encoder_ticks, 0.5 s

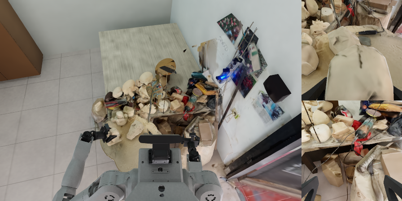R joints 31 -2 -4 125 -5 -27 0, 438 -253 123, 92 -2 -40, -3 -100 -2, 89. L joints -26 48 15 -113 23 20 59, 426 328 191, 39 -75 -54, -88 -48 4, 65. Camera -142 28 1487, 56 2 -83, 1 -100 -1
2406,2020,2004,3468,1993,1741,2046,89,1754,2597,2218,761,2308,2281,2725,65

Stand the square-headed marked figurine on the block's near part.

2406,2020,2004,3468,1993,1741,2046,89,1587,2488,2296,603,2273,2329,2618,24
